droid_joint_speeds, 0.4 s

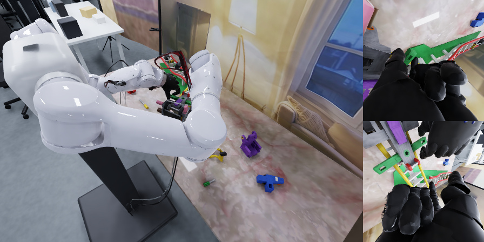R joints -21 -54 16 -88 32 40 22, 506 23 273, -24 93 -29, -65 6 75, 39, tips -21 -126 181, -18 -177 185, -18 -134 104, -4 -136 98, 14 -135 95. L joints 74 -77 -48 -113 106 16 -78, 421 65 162, -3 -27 -96, 94 33 -12, 24, tips 11 136 194, 11 171 182, 1 131 108, 14 131 99, 30 132 94. Camera 39 -550 773, 39 54 -75, 81 -59 0

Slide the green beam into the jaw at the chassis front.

[0.00, 0.00, 0.00, 0.00, 0.00, 0.00, 0.00, 0.57, 0.000, 0.000, 0.000, 0.000, 0.000, 0.000, 0.000, 0.000, 0.000, 0.000, 0.000, 0.000, 0.000, 0.000, 0.000, 0.02, 0.11, -0.20, -0.30, -0.08, -0.20, -0.20, 0.64, -0.010, -0.008, 0.004, -0.006, 0.009, 0.005, 0.000, 0.000, 0.000, 0.000, 0.000, 0.000, 0.000, 0.000, 0.000]
